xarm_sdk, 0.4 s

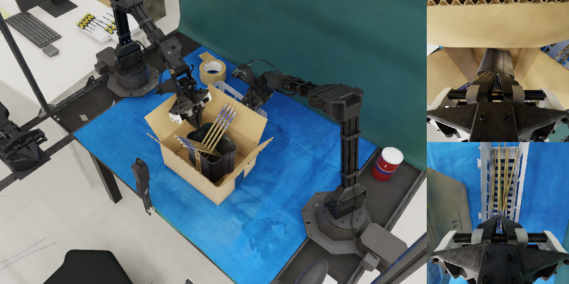R 147 0 73, -8 34 -94, 100 -2 -10, 4. L -65 50 143, -4 -33 -94, 100 2 -5, 0. Camera -617 -523 1074, 46 41 -79, 67 -74 0
right.set_servo_cartesian([147.4, 0.4, 73.5, -174.2, -19.6, 87.0])
right.set_gripper_position(54)
left.set_servo_cartesian([-65.2, 49.8, 143.0, -176.8, 19.1, 92.0])
left.set_gripper_position(0)

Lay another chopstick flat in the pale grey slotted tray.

right.set_servo_cartesian([143.7, -4.4, 42.1, -175.5, -24.0, 87.9])
right.set_gripper_position(258)
left.set_servo_cartesian([-63.9, 52.1, 138.1, -176.9, 17.8, 92.2])
